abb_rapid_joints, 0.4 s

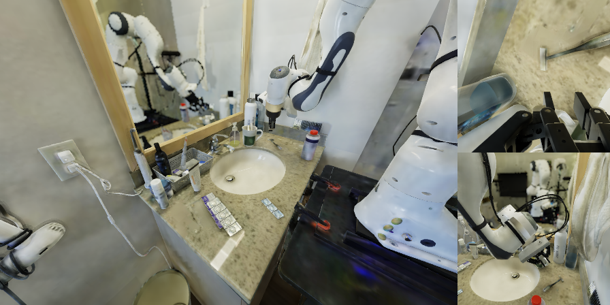R joints -22 16 -8 -133 -77 163 14, 503 -295 125, 21 -50 -84, -41 74 -54, 28. Camera 181 502 440, 54 -68 -51, -79 -62 0
MoveAbsJ [-22.3,16.0,-7.8,-132.8,-76.7,162.5,13.6], vmax, fine, tool0;
g_MoveTo 27.8;

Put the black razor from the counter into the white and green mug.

MoveAbsJ [-32.4,17.8,0.0,-134.3,-34.0,160.8,11.3], vmax, fine, tool0;
g_MoveTo 34.4;
